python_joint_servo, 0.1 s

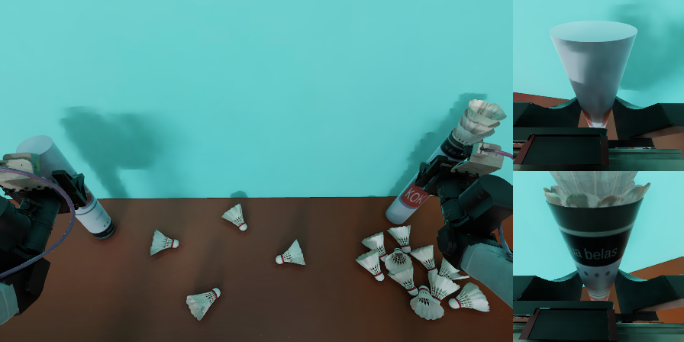R joints -17 112 73 39 0 0, 564 -483 226, 96 -29 -1, -29 -96 -1, 55. L joints 9 99 57 43 0 0, 521 393 230, 99 15 -1, 15 -99 0, 57. Camera 150 0 703, 64 -5 -77, -3 -100 4
right.servo_j([-0.303, 1.956, 1.265, 0.685, -0.004, 0.003])
right.gripper.move(0.055)
left.servo_j([0.155, 1.735, 0.986, 0.742, 0.005, 0.003])
left.gripper.move(0.057)

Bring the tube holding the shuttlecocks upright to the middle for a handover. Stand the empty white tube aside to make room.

right.servo_j([-0.295, 1.922, 1.281, 0.631, 0.013, -0.004])
right.gripper.move(0.044)
left.servo_j([0.155, 1.682, 1.019, 0.653, 0.004, 0.008])
left.gripper.move(0.044)
